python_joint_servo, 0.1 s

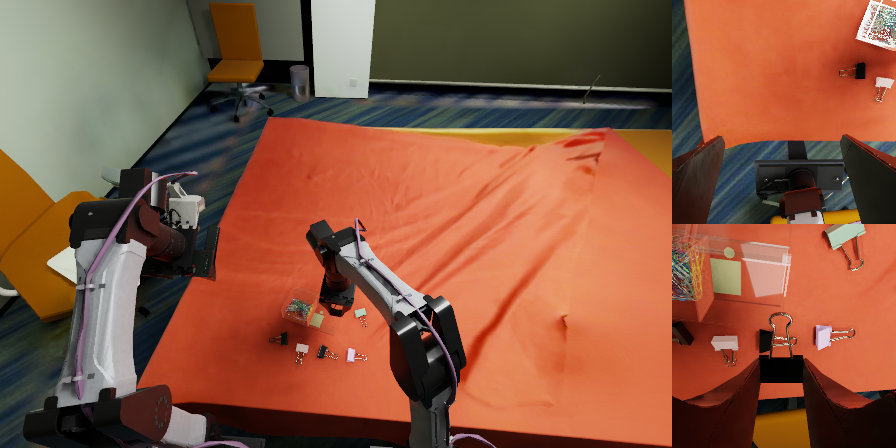R joints 33 110 98 -71 6 42, 305 -24 121, 17 -3 -99, -16 -99 0, 30. L joints 12 85 110 -88 6 10, 270 276 299, 46 -1 -89, 0 -100 1, 87. Camera -80 -40 823, 70 4 -72, 6 -100 1
right.servo_j([0.579, 1.927, 1.714, -1.236, 0.113, 0.733])
right.gripper.move(0.030)
left.servo_j([0.211, 1.483, 1.912, -1.533, 0.100, 0.179])
left.gripper.move(0.087)

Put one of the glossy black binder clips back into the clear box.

right.servo_j([0.617, 2.021, 1.827, -1.262, 0.131, 0.883])
right.gripper.move(0.000)
